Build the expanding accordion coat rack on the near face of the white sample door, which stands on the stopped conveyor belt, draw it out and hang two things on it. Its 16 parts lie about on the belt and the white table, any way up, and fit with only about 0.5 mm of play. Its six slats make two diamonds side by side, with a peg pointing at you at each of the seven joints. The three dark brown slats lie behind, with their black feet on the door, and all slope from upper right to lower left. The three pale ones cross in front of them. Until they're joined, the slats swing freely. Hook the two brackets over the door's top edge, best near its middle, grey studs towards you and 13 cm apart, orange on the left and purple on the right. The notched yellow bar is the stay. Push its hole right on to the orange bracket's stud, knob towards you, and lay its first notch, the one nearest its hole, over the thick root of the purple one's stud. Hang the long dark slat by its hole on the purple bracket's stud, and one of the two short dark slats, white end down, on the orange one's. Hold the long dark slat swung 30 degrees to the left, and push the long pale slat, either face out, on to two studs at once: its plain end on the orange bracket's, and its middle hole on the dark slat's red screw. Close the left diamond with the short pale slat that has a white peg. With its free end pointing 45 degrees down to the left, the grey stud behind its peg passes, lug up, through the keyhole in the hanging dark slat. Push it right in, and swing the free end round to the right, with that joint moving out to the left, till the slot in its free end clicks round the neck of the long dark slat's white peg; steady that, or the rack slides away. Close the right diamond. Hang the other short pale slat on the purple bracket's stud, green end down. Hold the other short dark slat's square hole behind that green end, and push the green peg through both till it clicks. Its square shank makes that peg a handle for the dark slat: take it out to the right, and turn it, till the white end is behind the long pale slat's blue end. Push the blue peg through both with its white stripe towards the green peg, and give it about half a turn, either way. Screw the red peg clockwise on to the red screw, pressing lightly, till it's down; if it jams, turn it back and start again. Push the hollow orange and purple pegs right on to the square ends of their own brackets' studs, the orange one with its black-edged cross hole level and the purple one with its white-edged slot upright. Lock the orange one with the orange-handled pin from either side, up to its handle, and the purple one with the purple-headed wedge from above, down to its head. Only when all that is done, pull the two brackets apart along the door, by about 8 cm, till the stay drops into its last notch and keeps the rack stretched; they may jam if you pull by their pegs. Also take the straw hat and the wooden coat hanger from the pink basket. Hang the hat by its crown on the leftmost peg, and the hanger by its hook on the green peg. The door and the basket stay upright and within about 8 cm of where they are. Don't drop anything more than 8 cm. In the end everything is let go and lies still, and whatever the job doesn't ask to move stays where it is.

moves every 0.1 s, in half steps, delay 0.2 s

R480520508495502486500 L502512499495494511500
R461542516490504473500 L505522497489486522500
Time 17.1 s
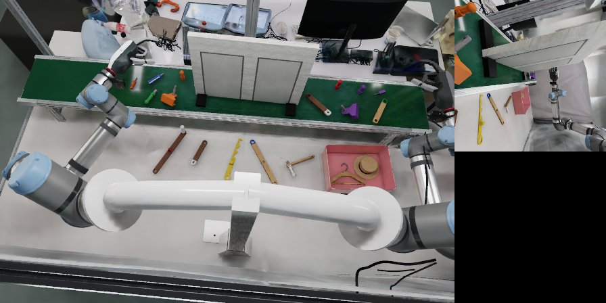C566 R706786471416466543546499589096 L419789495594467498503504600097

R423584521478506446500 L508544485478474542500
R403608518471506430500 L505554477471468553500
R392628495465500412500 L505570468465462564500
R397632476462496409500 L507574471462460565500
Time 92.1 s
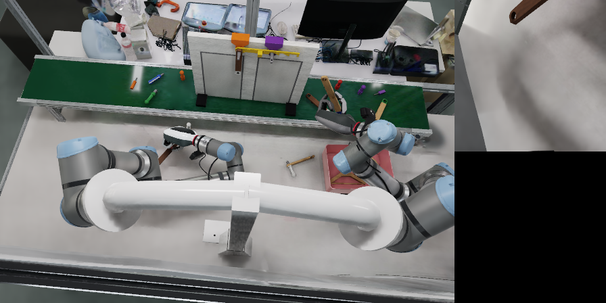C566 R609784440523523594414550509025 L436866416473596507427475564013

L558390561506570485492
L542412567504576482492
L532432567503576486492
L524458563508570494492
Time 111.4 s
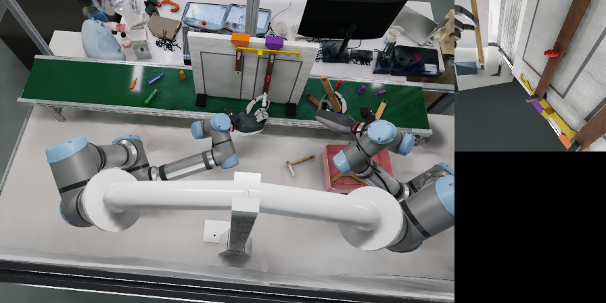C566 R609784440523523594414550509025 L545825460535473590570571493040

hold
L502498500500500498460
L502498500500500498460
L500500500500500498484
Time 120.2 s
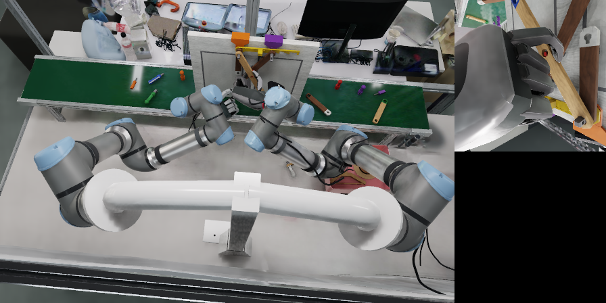C566 R526784465522527594412548507024 L512816464545490588524597499014

R500496498
R499496498
R499496498
hold
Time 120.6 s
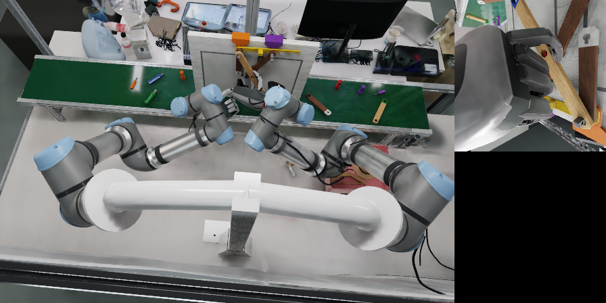C566 R526783464523527593413548507024 L512816464546490588524597499014

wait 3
R500498500 L500502498
L504504499
L506504499499500498491
L509506498
L509504498499500496491
R500498502 L504506499
L504506499
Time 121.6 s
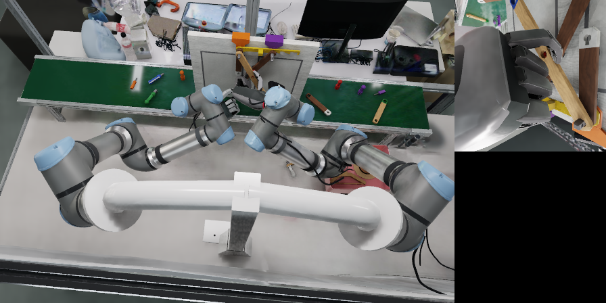C566 R526783464523527593413548507024 L513816464545490588525597498014

R501498502 L502506499
L502504499
L500504498
L500504498
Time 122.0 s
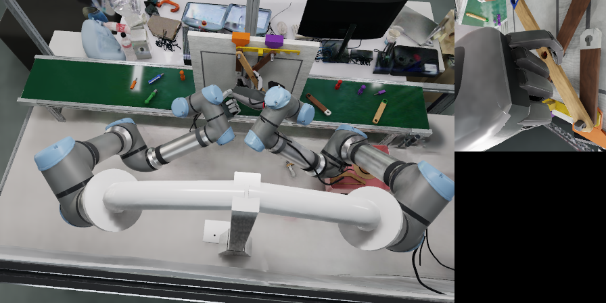C566 R526783464523527593413548507024 L513817464545489588526597498014

L500504498
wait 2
R500498502
hold
R501498504
R499500504
R499500506
R499500504
hold
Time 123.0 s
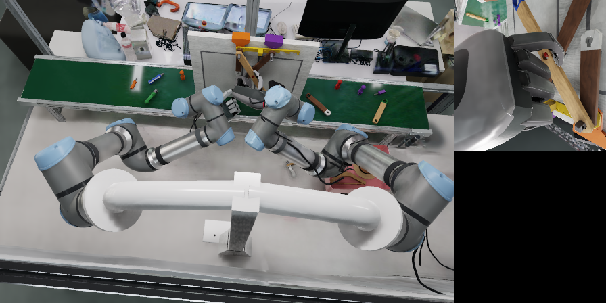C566 R527783465523527593413548507024 L513817464545489589526596498014

R501502502
R503502503
R503504503
R503504503
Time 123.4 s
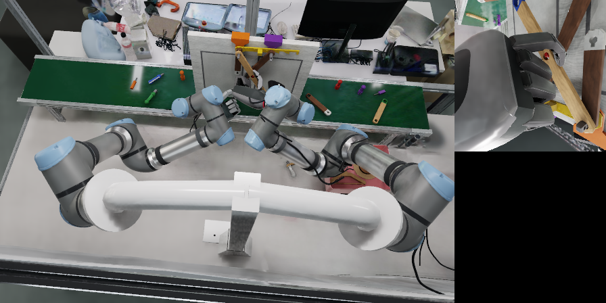C566 R526783465522527594412548507024 L513817464545489589526597498014

R505504503
R505506503
R505506503
R505506505
R507504506
R507504506
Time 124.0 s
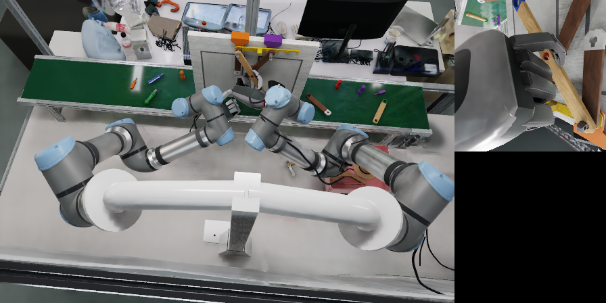C566 R526783465522527594412548507024 L513817464545489589526597498014

R507504506
R507504506
R507504506
R507504504
R507504504
R507504504
R507504504
R507504504
R507504504
R507504504
R507504504
R507504504
R507504504
R507504504
R507504504
R505504503
R505504503
R506504501
R504504501
R504504501
R502504500
R502504500
R502504500
R502504500
R502504500
R502504500
R502504500
R502504500
R502504500
R502504500
R502504500
R502504500
R502504500
R502504500
R502504500
R502504500 L500498498
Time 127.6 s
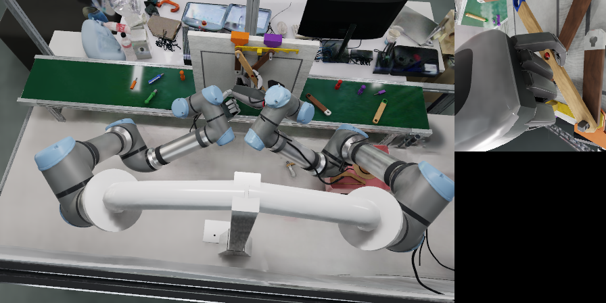C566 R526783466522527594412548507023 L513817464545489589526597498014

R502504500
R500502502 L498498500
L498498500
L498496500
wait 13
R502504500
R502504500 L498496500500500502491
R502504500 L496496499
R502504500 L496496501501500504491
R502506500 L496496501
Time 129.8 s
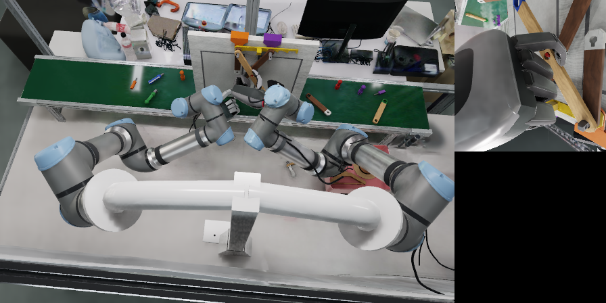C566 R525783466522527594412548507023 L512817464545490589525597498014

R504506501 L496494501
R504506501 L496494501
R504506501 L496494501500500502491
R504506501 L498496501
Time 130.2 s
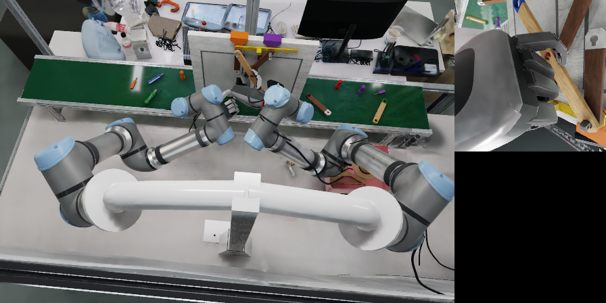C566 R525783466522527594412547507023 L512817464545490589524597499014

R506506501 L500496502
R506508501 L501496502
R506508501 L500496502
R506506501 L500496502
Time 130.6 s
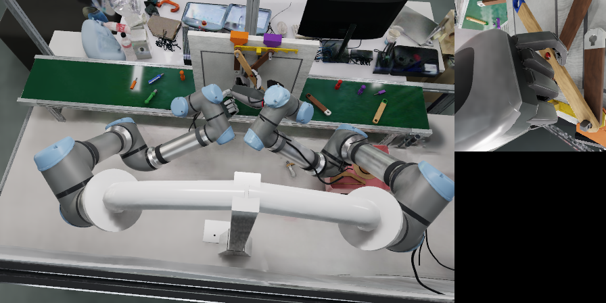C566 R525783466522527594412547507023 L511816464545491589523597498014

R506506501 L500496502
R506506501 L500496502
R506508501 L500496502
R506508501 L500496502
R506506501 L500496502
R506506501 L500496502
R506506501 L500496502
R506508501 L500496502
R506506501 L500496502
R506506501 L500496502
R505506503 L500496502
R505506505 L500496502
R505506505 L500496502
R507506506 L501496502
R507506504
R507506504
R505506503
R505506503
R507506504
R508506502 L502496500
R508506502 L502496500
R508506502 L502496500
R508506502 L502496500
R508506502 L502496500
R508506502 L502496500
R508506502 L502496500
R508506502 L502496500
R506506501 L502496500
R506506501 L502496500
R506506501 L502496500
R506506501 L502496500
R504504501 L502496500
R504504501 L502496500
R504504499 L502496500
R502504499 L502496500
R502504499 L502496500
R502502499 L502496500
L502496500
L502496500
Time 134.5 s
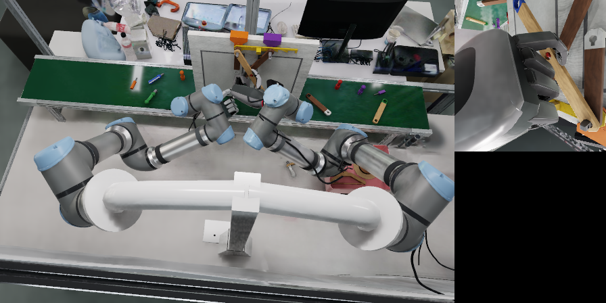C566 R525783466522527594412548507023 L511816464545491589523597498014

L502496500
L502496500
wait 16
R502502499
hold
hold
hold
hold
hold
hold
hold
R502502499
hold
R503502497
hold
R501502496
hold
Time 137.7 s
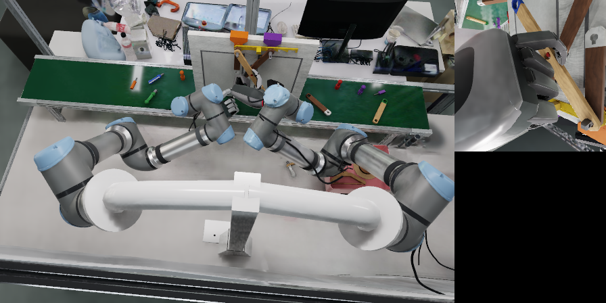C566 R525782466522527594412548507023 L512816464545491589523597498014

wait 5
L498500500
L499500498
hold
L499500496
L499502496
L499502496
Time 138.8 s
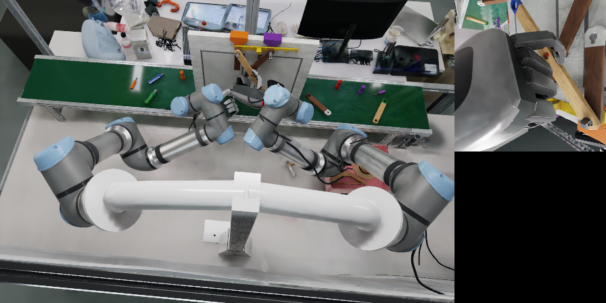C566 R526782465523527594413548507023 L511816464545491589523597498014

L501502496
L501502496
L501502496
L501502496
L503502497
L503502497
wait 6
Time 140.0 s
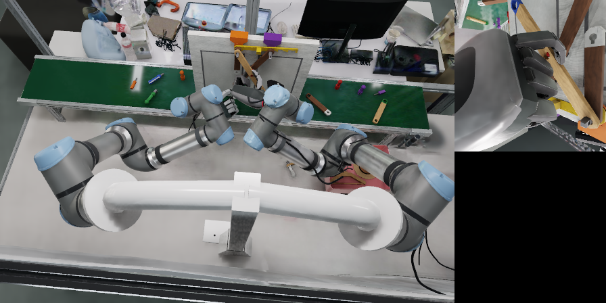C566 R525783465523527594413548507022 L511816463545491589523597499014

hold
L502502499
R498500501
hold
L502502499
L503500497
L503500497
L503502497
R498500501 L505502497
L505502497
L503500497
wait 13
R498500501500500498518
R498500501500500498518
R498500501500500500517
R498498501502498500505
R498496501
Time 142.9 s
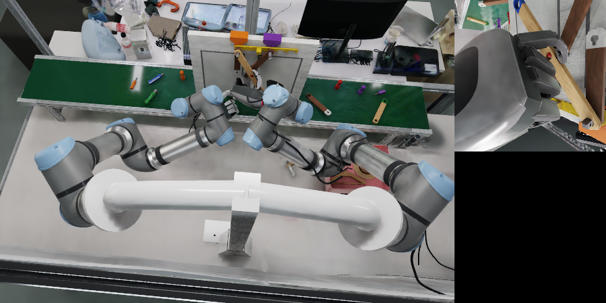C566 R526783465523527593413549507027 L511816463545491589523597498014

hold
hold
hold
hold
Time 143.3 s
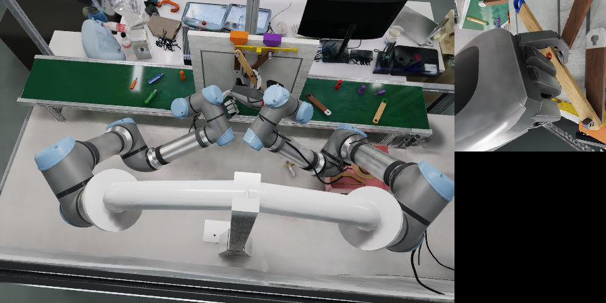C566 R525783466522527594413549507027 L512816463545491589523597498014

R501500504499502498500
R501500506497502493500
R501500506496502493500
R499500504497500493500
R500500502
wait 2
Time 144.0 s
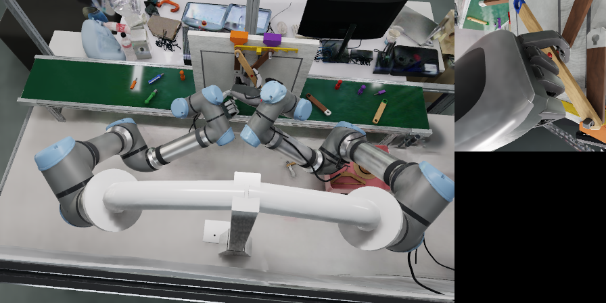C566 R526783467524528593415553507027 L512816463545491589523597498014

hold
R500498500500500500469
R500498500500500500469
R500500500500500500480
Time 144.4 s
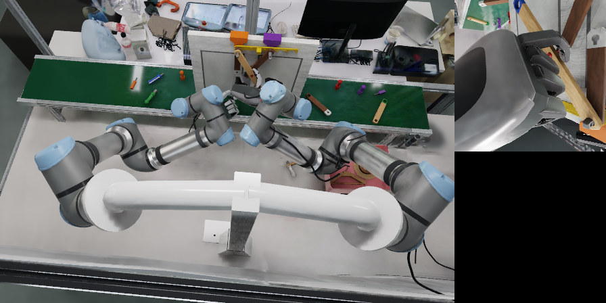C566 R526783467524528593415553507026 L512816463545491589523597498014

R500500502500500500481
R500500502500500500481
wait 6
R500502500
R500502502
hold
R501502504
R501502504
R501502504
R501502504
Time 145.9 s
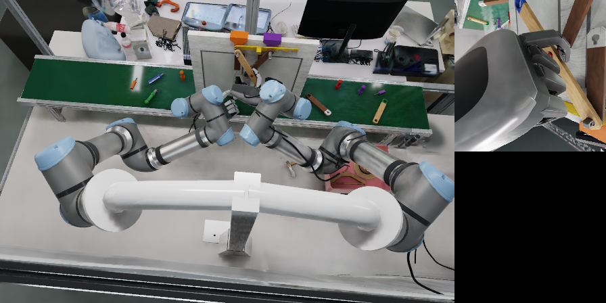C566 R525783467524528593415553507025 L512816463545491589523597498014

R501502504
R501502502
R501502502
hold
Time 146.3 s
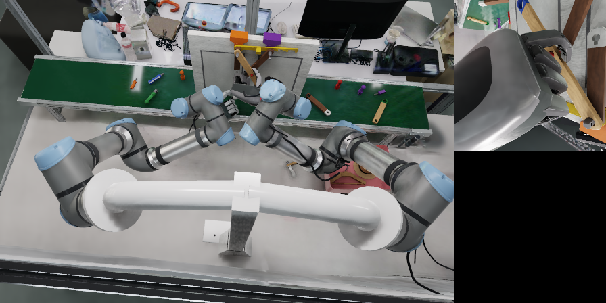C566 R525783468524528593415553507025 L512816463545491589523597498014

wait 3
R502502500502502500490
R501502502 L500502502
R501502504504502499490
R500502508506502499490
R500502508506502499490 L500502502
R500502510506500499490 L499502504
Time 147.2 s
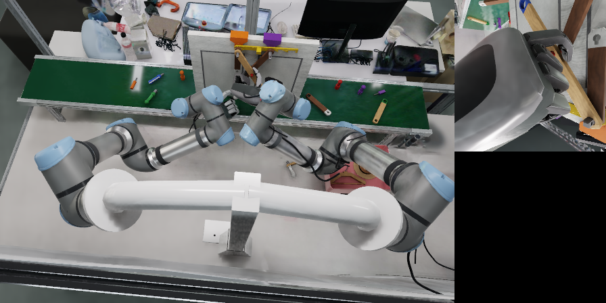C566 R526783469525525593415553509025 L512816463545491589523597498014

R500502508 L499502504
R500502510504498499490 L499502506
R500502508504498501490 L501500506
R500502508506498501490 L501500506
